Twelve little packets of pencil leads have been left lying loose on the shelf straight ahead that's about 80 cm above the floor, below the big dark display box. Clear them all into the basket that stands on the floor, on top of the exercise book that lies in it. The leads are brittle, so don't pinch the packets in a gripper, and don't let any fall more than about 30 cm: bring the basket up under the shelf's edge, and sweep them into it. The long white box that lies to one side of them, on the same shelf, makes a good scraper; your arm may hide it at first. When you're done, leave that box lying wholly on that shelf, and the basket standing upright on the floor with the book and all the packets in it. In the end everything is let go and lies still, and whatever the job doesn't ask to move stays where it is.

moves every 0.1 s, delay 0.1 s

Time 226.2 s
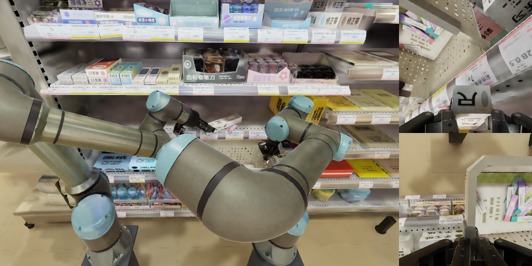C535 R577647414487597521401487498004 L515619432565562544443500582037

L509500486
R502500500 L509501486500502501490
L508501487
L505500492500502501490
L505500492
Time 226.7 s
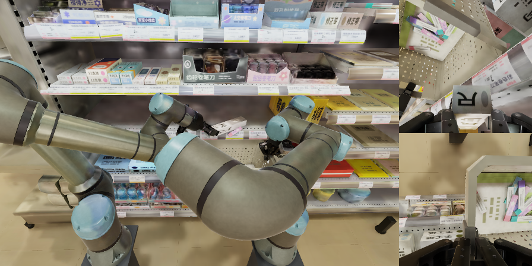C535 R577647414487597521401487498004 L519619427565563543445500584037

R501500500 L505500492
L506500491499501500490
L505501492
R501500500 L505501492
L505500492500501501490
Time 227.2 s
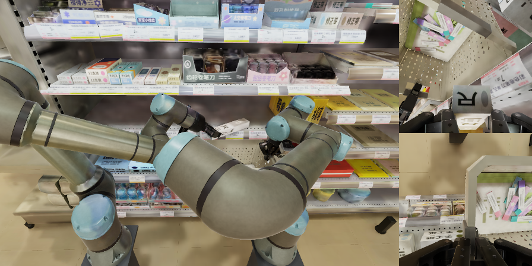C535 R577647414487597521401487498004 L521619423566563541447501585037

L504500494
L504500494
L504500495
R501500500 L503500495
L502501496500501500490
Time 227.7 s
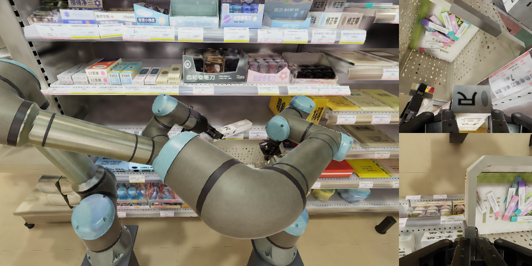C535 R578647414487597521401487498004 L523619421566564540447500585037

L502501496
L502501496
L502501497
L502500497
L502500498
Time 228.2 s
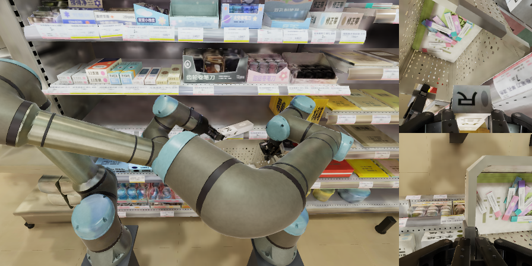C535 R578647414487597521401487498004 L524619419566564540448500586037

L502500497
R501500500 L501500498
L501500497500501501490
L501501498
L502501497
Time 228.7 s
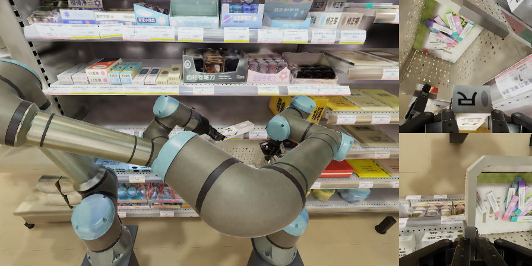C535 R578647414487597521401487498004 L524619418566564539449500586037

L502500497
L502500497
L502500497
L502501498
L501501498
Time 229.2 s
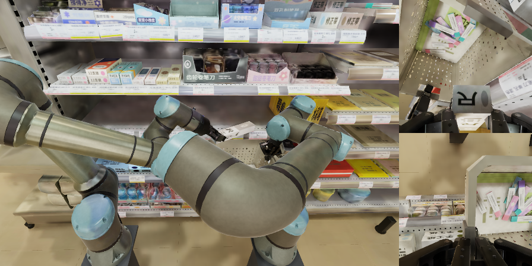C535 R578647414487597521401487498004 L525619417566564539449500586037

hold
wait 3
R495501498 L496498504500498499490
R489502497 L491496508501496498490
R484504495 L487494511501494498490
R484505495 L487495510501493498490
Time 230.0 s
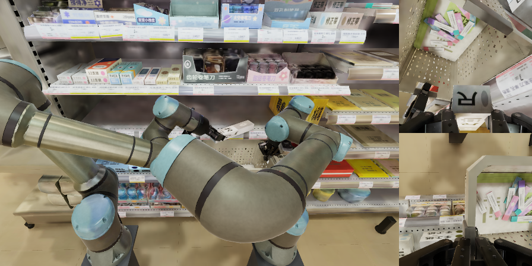C535 R575647413487597521401487498004 L523618419565563542446500584037

R485504495 L486496509501494499490
R484504495 L486498508501494499490
R484504494 L485498507501495499490
R484505494 L485499507500495500490
R485504495 L484499507500496500490
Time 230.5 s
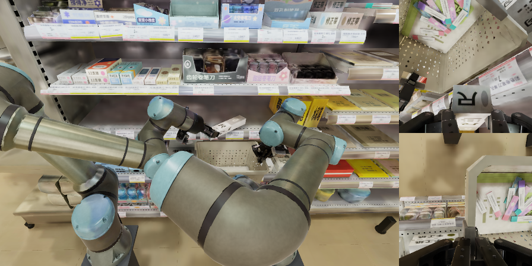C535 R568648411487597521401487498004 L517617422562561549438500579037

R484505495 L484500507500495500490
R485504495 L484500507500495500490
R485505495 L485500506500495500490
R485505495 L485500506500496500490
R484505495 L484500506500496500490
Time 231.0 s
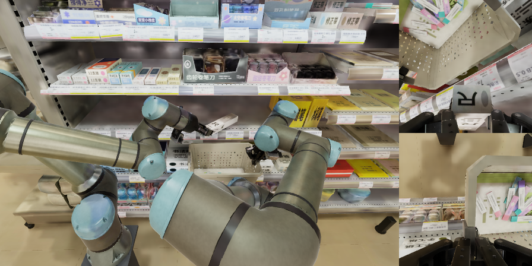C535 R561650409486597521401487498004 L510616425559561553433500574037

R484505495 L483500507500496500490
R485505496 L484500507500496500490
R485506495 L484500507500495500490
R485505495 L484500506500495500490
R485505495 L484500506500495500490
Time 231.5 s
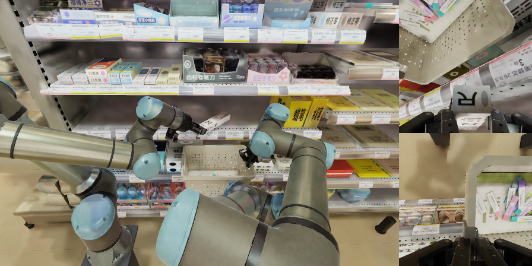C535 R554652407486597521401487498004 L503616428555561557428500569037

R485505496 L484500506500496500490
R485506496 L484500507500496500490
R485507496 L483500507500496500490
R485507496 L484500507500495500490
R485507496 L484500506500495500490
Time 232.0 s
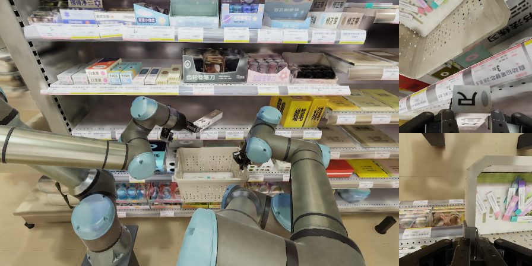C535 R547654405486597521401487498004 L495616431551561560424500565037

R485506495 L484500506500495500490
R485506495 L484500506500496500490
R485506496 L484500506500496500490
R486507496 L484500506500496500490
R486507496 L484500507500495500490
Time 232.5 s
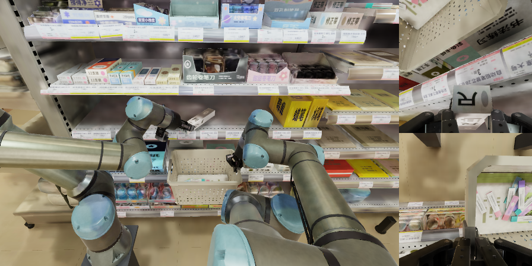C535 R540656404486597521401487498004 L489616433547561564419500559037

R486506495 L484500507500495500490
R485506496 L484501506500495500490
R485507496 L483500506500496500490
R485507496 L484500506500496500490
R485507495 L484500507500496500490
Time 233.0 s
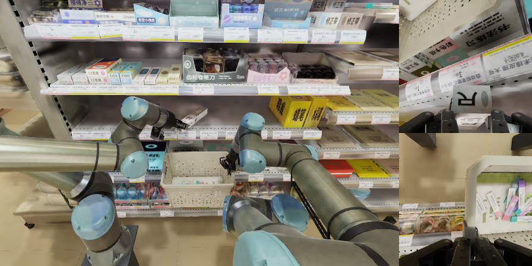C535 R533659402486597521401487498004 L481616436542561567415500553037

R486507495 L485501506500495500490
R486507496 L483500506500495500490
R486507496 L484500506500495500490
R486507496 L483500506500496500490
R486508495 L484501506500496500490
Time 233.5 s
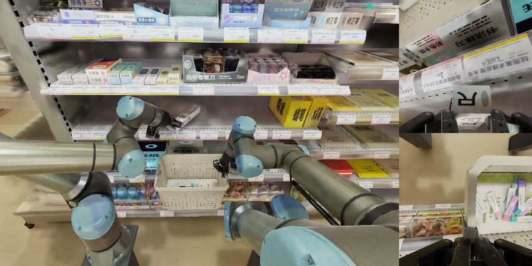C535 R527661400486597521401487498004 L474616439538561570412500547037

R486508495 L483500506500496500490
R485508495 L484500506500495500490
R486507496 L484500507500495500490
R486507496 L484500506500495500490
R487508496 L484500506500496500490
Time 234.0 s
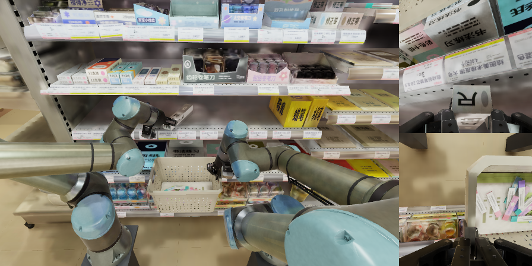C535 R520664399486597521401487498004 L467616441533561572409500541037

R486508495 L484500506500496500490
R487508495 L484501506500496500490
R486508495 L484500506500495500490
R487508496 L484500506500495500490
R486508496 L484500507500495500490
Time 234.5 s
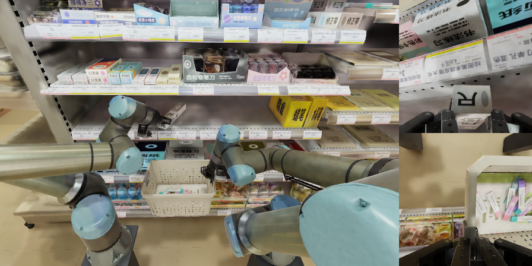C535 R514668397486597520401487498004 L460617444528561574406500535037

R487508496 L484499507501496500490
R486508496 L485500506501496500490
R486507496 L484500506500496500490
R486507496 L484501506499495500490
R487507496 L485501507499495500490
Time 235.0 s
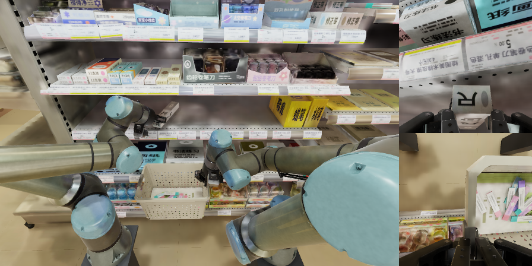C535 R507671394487597520401487498004 L453617447523561576404500528037

R487507497 L486503508500495500490
R486507497 L486503509500495500490
R486507497 L486505509499494500490
R486508496 L486506509498494501490
R487507496 L491504506499496501514
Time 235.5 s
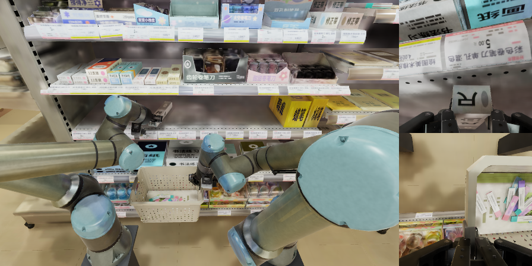C535 R501675393487597520401487498004 L447618450516562577402500520037

R487507497 L496501503
R487507497 L500500500500500500515
R486508497 L500500500500500500511
R486508496 L499496495500500500515
R486508496 L498492491500500500515
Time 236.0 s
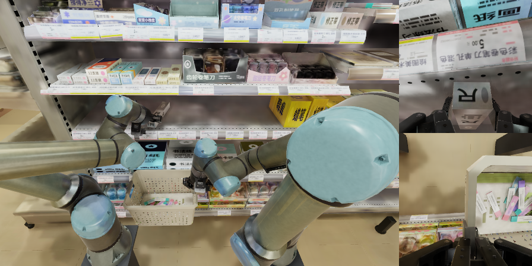C535 R495678391487597520401487498004 L446619450514562577402500519052

R487507496 L498490488500500500514
R487507497 L498491489
R488506497 L499491489
R489506498 L499491490
R491505498 L499492491
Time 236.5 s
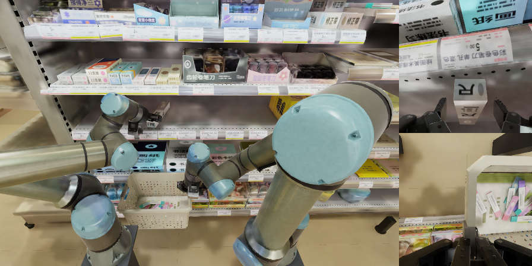C535 R489682389487597520401487498004 L445615445514562577402500519066

R492505498 L499493493
R492504498 L499494493
R493504499 L499494494
R494503499 L499494494
R495503499 L500496496
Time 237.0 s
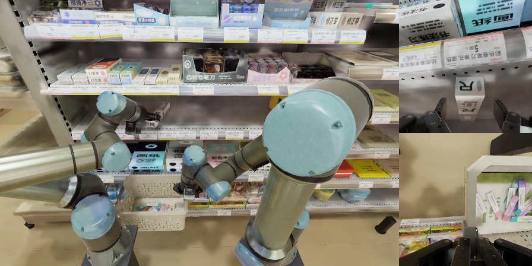C535 R486684388487597520401487498004 L444612442514562577402500519066

R494502499 L500497497
R495502500 L500498498
R495502499 L500498498
R496502499 L500498498
R496502499 L500498499
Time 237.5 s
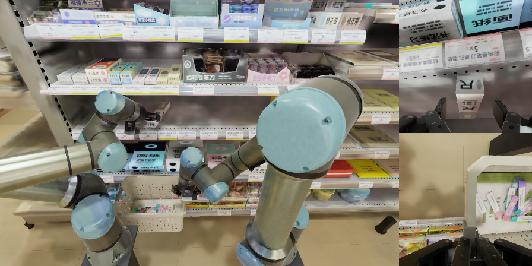C535 R484685387487597520401487498004 L444611441514562577402500519066

R497501500 L500498499
R497501500 L500498499
R497501500 L500498498
R497501500 L500498499
R498500500 L500499499
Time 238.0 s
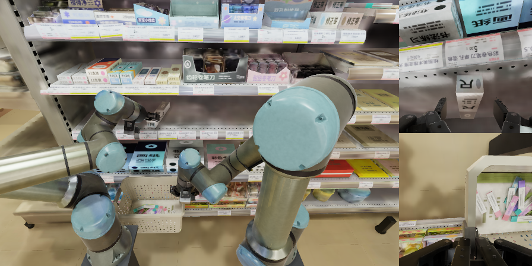C535 R482686387487597520401487498004 L444611440514562577402500519066

R498500500 L500499499
R498501500
R497501500 L500499499
R498501501
R498501501 L500498499
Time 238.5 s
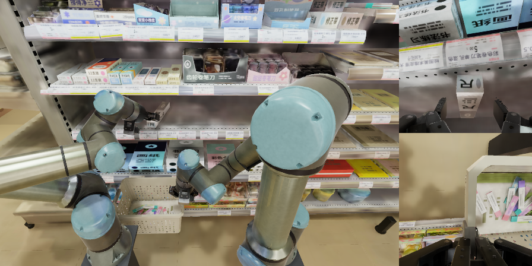C535 R481686386487597520401487498004 L444610440514562577402500519066

R498501500 L500498499
R497501500 L500498498
R498500500
hold
hold
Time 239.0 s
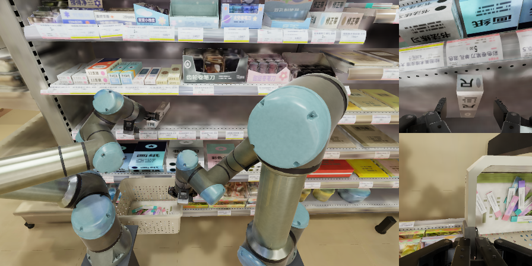C535 R481687386487597520401487498004 L444610440514562577402500519066

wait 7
R499502501
R494506504
R487512508
R480519513
R475528516
R471537518
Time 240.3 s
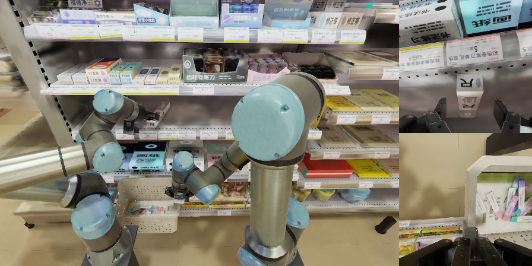C535 R474693390487597521401487498004 L444610439514562577402500519066

R468547518
R467556517
R468565515
R471573511
R475581506
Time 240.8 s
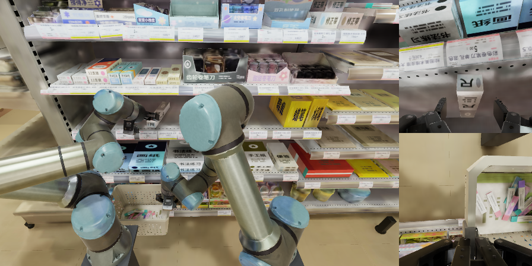C535 R460719398486597521401487498004 L444610439514562577402500519066

R480586500
R486588496
R493589490
R500586486
R505582483
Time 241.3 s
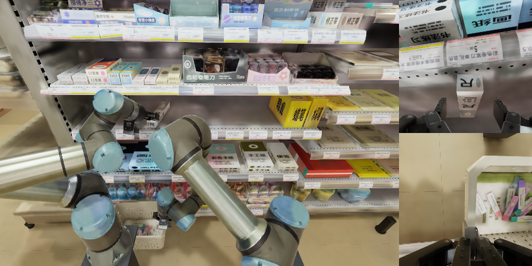C535 R454758395486597521401487498004 L444610439514562577402500519066

R510574482
R512565482
R513552483
R510539486
R507524491
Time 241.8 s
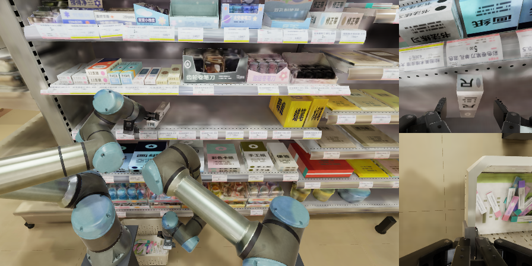C535 R459785388487597521401487498004 L444610439514562577402500519066

R503511496
R501503499
hold
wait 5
R501505500
R500510500
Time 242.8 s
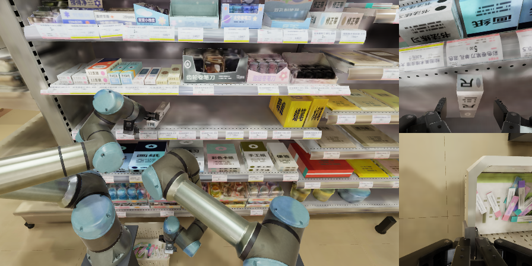C535 R459788387487597520401487498004 L444610439514562577402500519066

R500512500
R499511501
R500509500
R500508500
R500504500500500500516
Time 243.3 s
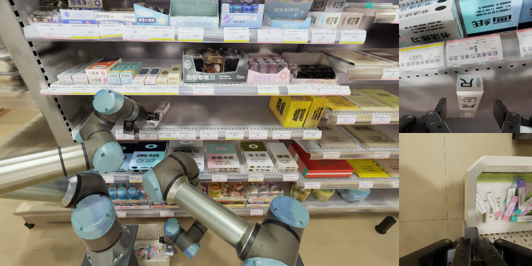C535 R459793387487597520401487498004 L444610439514562577402500519066

R500501500500500500516
R500500500500500500516
R500500500500500500505
hold
hold
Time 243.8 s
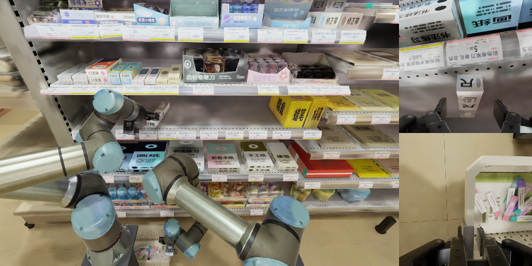C535 R459794387487597521401487498020 L444610439514562577402500519066

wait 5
R501494499500500500525
R502488498500500500525
R502484497500500500525
R501484497500500500513
R501484497
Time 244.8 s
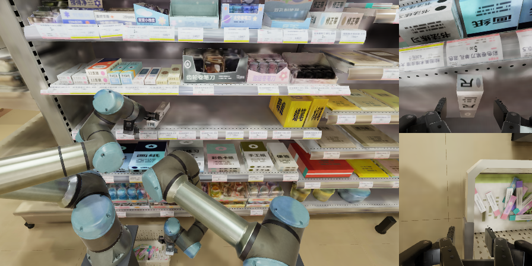C535 R460789386487597520401487498045 L444610439514562577402500519066

R502483496
R502484496
R502484497
R502484497
R502483497
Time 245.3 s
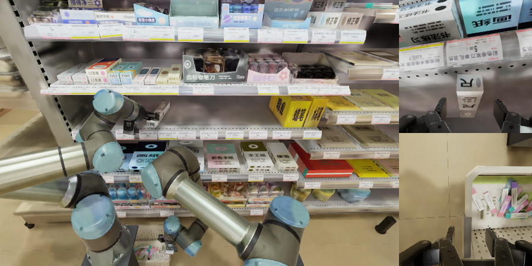C535 R461782384487597520401487498045 L444610439514562577402500519066

R501489498
R500495500
hold
hold
hold
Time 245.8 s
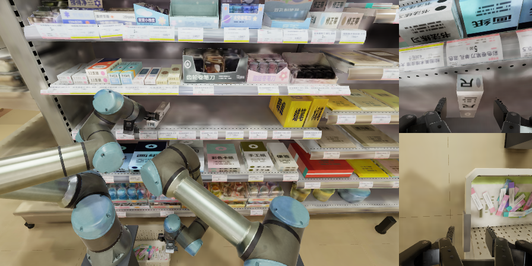C535 R461780384487597520401487498045 L444610439514562577402500519066

hold
hold
hold
hold
hold
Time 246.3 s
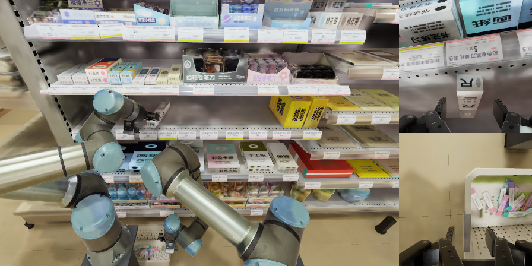C535 R461780384487597520401487498045 L444610439514562577402500519066

hold
hold
hold
hold
hold
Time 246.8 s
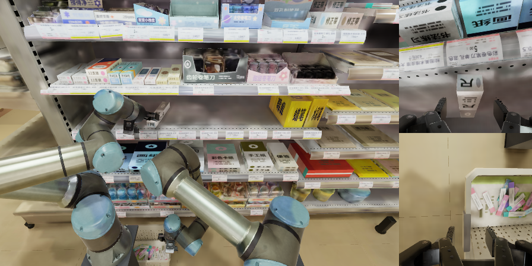C535 R461780384487597520401487498045 L444610439514562577402500519066

done
